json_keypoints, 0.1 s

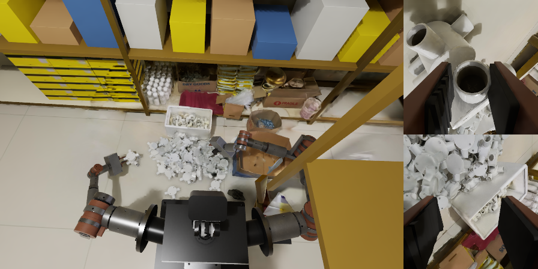R 478 -56 383, 38 46 -81, 43 69 59, 42. L 472 600 113, 64 -37 -68, 77 29 57, 24. Camera -89 23 1607, 47 0 -88, 3 -100 2
{"right": {"points": [432.5, -110.8, 480.1, 464.4, -77.5, 365.1, 490.8, -34.9, 401.4]}, "left": {"points": [395.1, 644.0, 194.5, 488.7, 606.5, 125.9, 455.1, 593.7, 100.9]}}

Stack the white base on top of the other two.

{"right": {"points": [413.0, -117.5, 438.2, 430.2, -87.4, 319.2, 467.1, -48.4, 350.6]}, "left": {"points": [394.9, 643.9, 194.4, 479.5, 603.0, 119.1, 464.2, 597.2, 107.7]}}
